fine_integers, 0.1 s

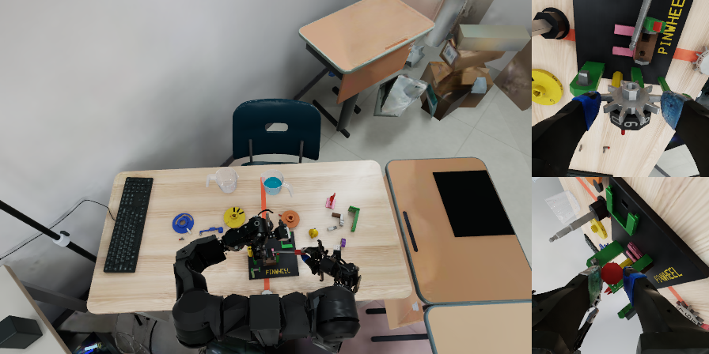R 253 -137 90, 56 66 -51, -62 -8 -78, 18. L 263 12 144, 3 -3 -100, -99 -17 -2, 56. Camera -87 -10 1242, 50 0 -87, -3 -100 -2
25319,-13673,8980,-17750,11330,-1610,1795,26339,1162,14437,23936,-20233,648,5592

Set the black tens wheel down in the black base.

25312,-13669,8981,-17743,11325,-1589,400,26233,209,13206,22906,-21642,39,4284
